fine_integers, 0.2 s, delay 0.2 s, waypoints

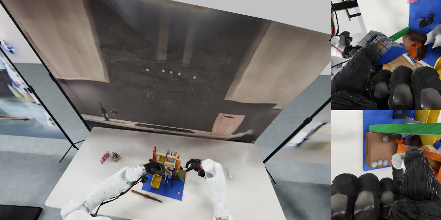R 451 -181 153, -23 88 -42, -68 16 72, 15, tips 0 -126 181, -7 -160 180, -4 -125 121, 9 -127 111, 20 -126 101. L 383 -24 227, -29 -95 -6, 82 -22 -53, 0, tips 12 134 178, 3 155 177, 1 125 124, 13 124 111, 23 124 101. Camera -57 -39 1274, 71 3 -71, 5 -100 1
45115,-18078,15309,-10901,22207,15570,1520,-28,-12559,18136,-653,-16037,18011,-378,-12494,12063,877,-12741,11050,1991,-12565,10061,38270,-2438,22732,12153,15868,-17562,0,1176,13384,17781,310,15450,17718,112,12453,12393,1285,12444,11106,2325,12372,10105

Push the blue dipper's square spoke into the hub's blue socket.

45094,-18077,15272,-10990,22150,15650,0,-54,-12566,18142,-714,-16149,18073,-379,-12494,12062,877,-12741,11049,1981,-12564,10045,39134,-2566,22265,12217,15829,-17451,0,1160,13383,17789,300,15475,17735,116,12453,12399,1285,12444,11106,2332,12371,10115
